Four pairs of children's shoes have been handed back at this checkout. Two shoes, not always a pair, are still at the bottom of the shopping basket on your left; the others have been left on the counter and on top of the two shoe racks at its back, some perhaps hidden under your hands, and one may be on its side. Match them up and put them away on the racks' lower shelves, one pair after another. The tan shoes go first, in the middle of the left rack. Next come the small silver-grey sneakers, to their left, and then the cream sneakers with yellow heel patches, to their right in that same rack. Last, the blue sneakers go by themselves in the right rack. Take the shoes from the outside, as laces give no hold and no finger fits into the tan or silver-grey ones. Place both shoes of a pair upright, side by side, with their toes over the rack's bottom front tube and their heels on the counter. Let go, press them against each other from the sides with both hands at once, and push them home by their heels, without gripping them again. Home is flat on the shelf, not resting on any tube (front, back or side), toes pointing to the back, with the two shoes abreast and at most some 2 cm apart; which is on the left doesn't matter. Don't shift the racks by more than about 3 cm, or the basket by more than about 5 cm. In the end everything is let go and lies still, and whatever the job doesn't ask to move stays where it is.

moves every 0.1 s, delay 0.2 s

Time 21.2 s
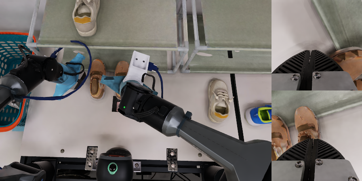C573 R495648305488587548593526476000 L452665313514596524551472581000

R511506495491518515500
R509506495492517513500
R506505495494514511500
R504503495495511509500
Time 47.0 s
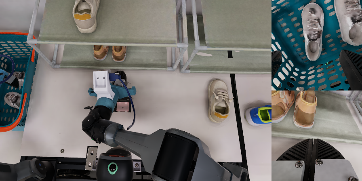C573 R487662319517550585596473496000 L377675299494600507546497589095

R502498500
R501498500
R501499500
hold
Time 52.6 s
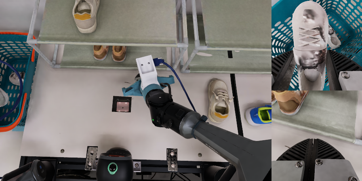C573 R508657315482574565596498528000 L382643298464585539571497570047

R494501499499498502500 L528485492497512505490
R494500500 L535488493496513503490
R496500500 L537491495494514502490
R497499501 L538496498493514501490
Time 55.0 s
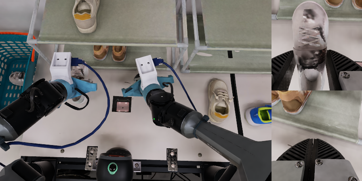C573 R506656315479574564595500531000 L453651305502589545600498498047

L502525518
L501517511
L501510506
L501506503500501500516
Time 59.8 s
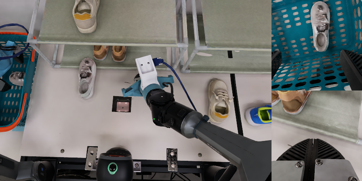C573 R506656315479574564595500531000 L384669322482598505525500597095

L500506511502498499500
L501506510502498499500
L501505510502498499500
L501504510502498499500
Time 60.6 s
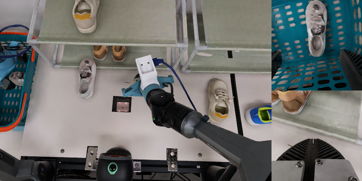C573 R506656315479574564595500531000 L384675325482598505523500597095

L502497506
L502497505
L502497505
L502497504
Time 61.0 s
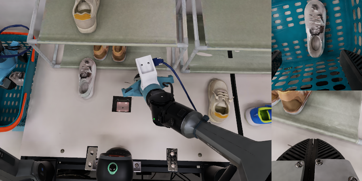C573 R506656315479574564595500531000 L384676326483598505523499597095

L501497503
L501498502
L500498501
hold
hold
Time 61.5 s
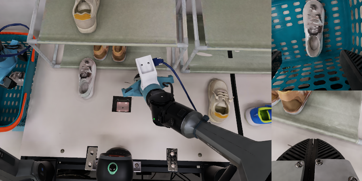C573 R506656315479574564595500531000 L384676327483598506521498598095

hold
L498513501
L496528502
L494540502
L492546499
L492545497
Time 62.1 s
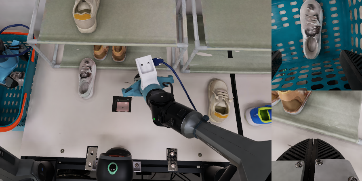C573 R506656315479574564595500531000 L384680329483598507521496598095

L492543497
L493539497
L494537496
L495524496499501500460
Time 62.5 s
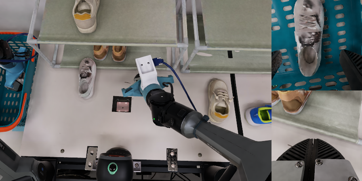C573 R506656315479574564595500531000 L382693329484598507521497598095

L497514495499501500460
L498506495499501500460
L499504496499501500460
L500504496499502500460
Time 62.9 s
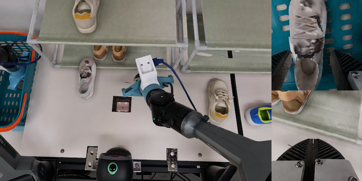C573 R506656315479574564595500531000 L381700329484598507520497598057

L500503497499502500460
L501503498499501500460
L501503498499501500460
L500492498
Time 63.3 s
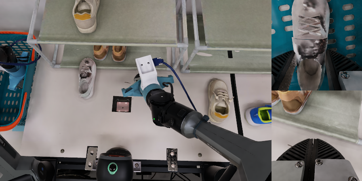C573 R506656315479574564595500531000 L380700329484598507520497598046

L500480498
L500470497
L500461499
L500468499
L501479500
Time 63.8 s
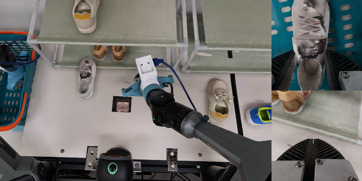C573 R506656315479574564595500531000 L380697328484598507522497597046

L500487501
L500489502
L500488502
L500488502
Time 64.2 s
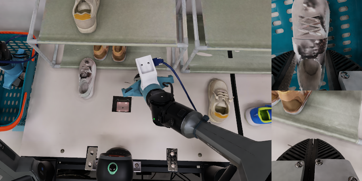C573 R506656315479574564595500531000 L380693328484598506522498597046

L499490503
L499493503
L499497502
hold
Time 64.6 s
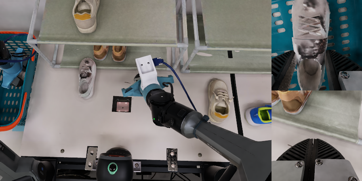C573 R506656315479574564595500531000 L380691328484598506521498598046

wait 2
R491499498501497499500 L498485501503501502490
R482498496501493497500 L496470502506502503490
R475497494502490495500 L495460502507503504490
R480498494502492496500 L496471500505503504490
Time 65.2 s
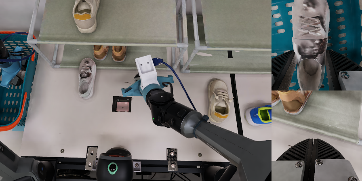C573 R505656315479574564595500532000 L380688329483598508521495598046

R481498494501493495500 L497472496504503503490
R480498494501493494500 L498470492504504504490
R477497494501492493500 L498464491504504504490
R483498494500494495500 L498473494503503503490
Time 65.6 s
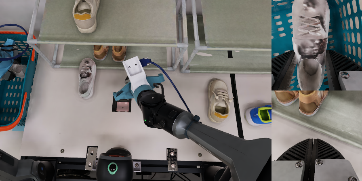C573 R497655313475574562591496541000 L379675330480596517524488596046

R483499494500494496500 L499472493503504504490
R480499493500494496500 L502470489503506504490
R476498492500493495500 L503464487504507505490
R482499494500495496500 L502473490503505504490
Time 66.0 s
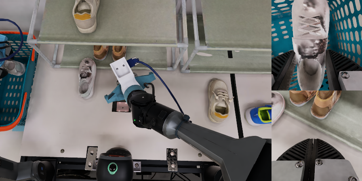C573 R490654312473575561587492548000 L379663329477595523528484595046

R481499493500495496500 L505475489503506504490
R479499493500494496500 L509473486502508504490
R475498492500492496500 L510470483502509505490
R471497490501490497500 L514469482502511505490
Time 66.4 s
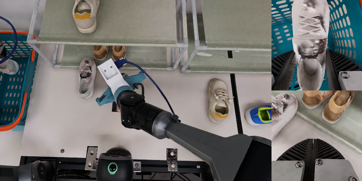C573 R483654311472576559584489554000 L380652325474592529535480592046

R468496489501490497500 L519471481502513505490
R474497491501492497500 L517480485501511504490
R486498494501495498500 L520484483500513504490
R496500496 L524485481499515504490
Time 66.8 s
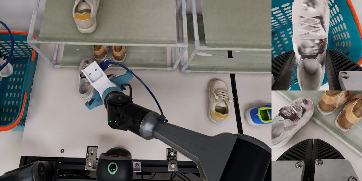C573 R473653309469576556577486562000 L384640319473589536546479587046

R500501498 L529487477498518504490
R500501498 L532489477497520504490
R500501498 L533495477496522504490
R500501498 L534500477495523504490
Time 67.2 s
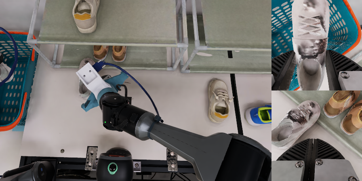C573 R471652308468576556575485564000 L391634312475588540560482578046

L534505478495524504490
L534509479494524504490
L533512481494525503490
L532514482494525503490
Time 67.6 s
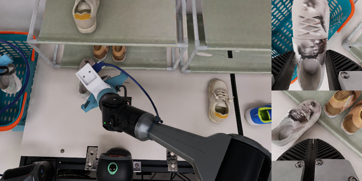C573 R471653307468577556575485564000 L402632303482589541578488561046

L532517484494524503490
L532519486494524503490
L531522489495524503490
L531524491496524502490
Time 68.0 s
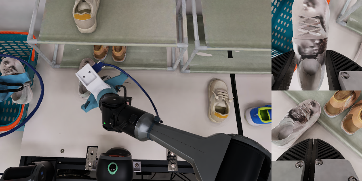C573 R471653307468577556575485564000 L412636296490591539592494538046

L531525499499523502490
L531525507502521502490
L529524517506517501490
L527524524508513500490
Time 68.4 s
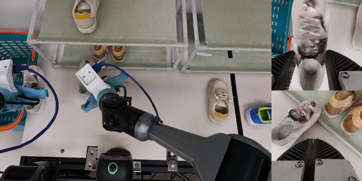C573 R471653307468576556575484564000 L422643292497593536599498512046

L521524531509508499490
L517524535509504498490
L510524534507502499490
L507525532505501499490
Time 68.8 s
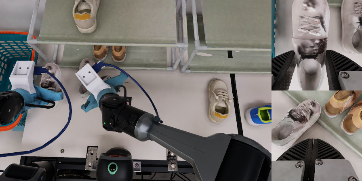C573 R471653307468576556575484564000 L430651298503591542600497499046

L504524526503501500490
L502524520
L501517513
L501511507
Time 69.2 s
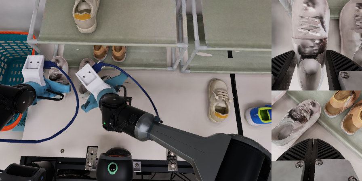C573 R471653307468576556575484564000 L432658307504589546600497497046

L501506504501500499516
L500505503501500499516
L500505502501500500514
L500506501
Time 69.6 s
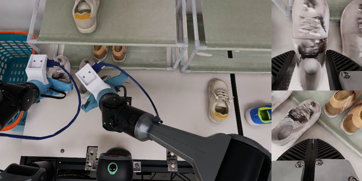C573 R471653307468576556575484564000 L432660309504588546600497497053

L500506499
L500505498
L500503499
hold
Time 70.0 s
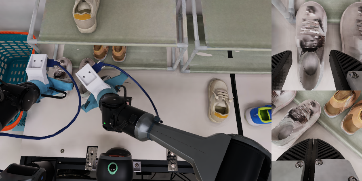C573 R471653307468576556575484564000 L432660309505588547600497497061

hold
L500488495
L500475491
L498469488499498499500
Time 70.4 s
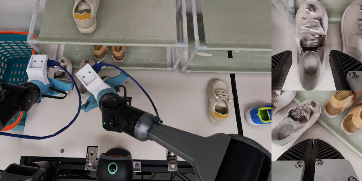C573 R471653307468577556575484564000 L432661309504588547600497497061

L499467489500496498500
L498474491500492495460
L497480492499488493460
L495488495499483490460
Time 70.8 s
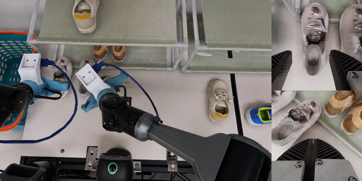C573 R471653307468577556575484564000 L431653306503588547600496500054

L493492497499480488471
L492495498500478488484
L492495499500478488500
L492496499500477488500
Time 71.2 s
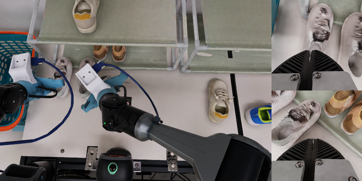C573 R471653307468577556575484564000 L429651305503589546598487518000

L492496499500477488500
L493496498499477487500
L493497498499477487500
L493497498499477488500
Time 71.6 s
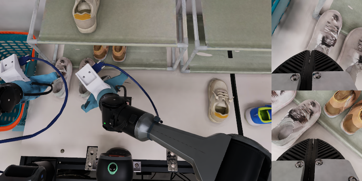C573 R471653307468577556575484564000 L426651305502589547588476542000

L493497499500478488500
L492498499500478488500
L493498499499478488500
L493498498499477488500
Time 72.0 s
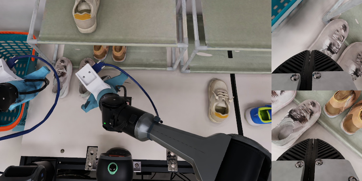C573 R471653307468577556575484564000 L423651305501589546571466562000

L493499498499477488500
L493499498499477487500
L494499498499478487500
L494500498499478487500
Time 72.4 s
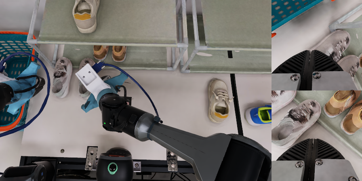C573 R471653307468577556575484564000 L420651305500588547548459577000

L494500498498478488500
L494500498498478488500
L494500498499477488500
L497499499499485491500
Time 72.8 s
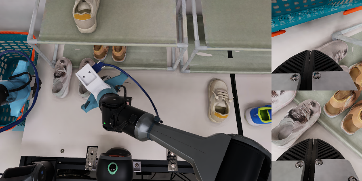C573 R471653307468577556575484564000 L418651305500589546522455587000

L500498500499492495500
L501498500499498497500
L501498500
L501498500
